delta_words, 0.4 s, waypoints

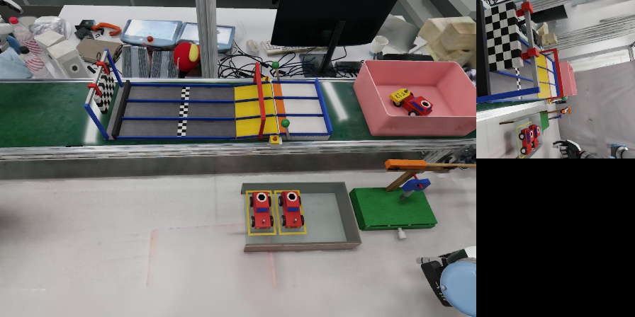R 566 725 133, -24 88 41, 97 24 4, 49, tips -19 106 198, -17 170 198, -17 126 121, -38 126 106, -58 118 91. L -478 346 556, 98 -15 12, -12 0 99, 56, tips 6 101 198, 2 170 198, 8 123 121, 30 123 107, 51 116 93. Camera 823, 4 85 52, 100 -5 0

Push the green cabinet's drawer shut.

done
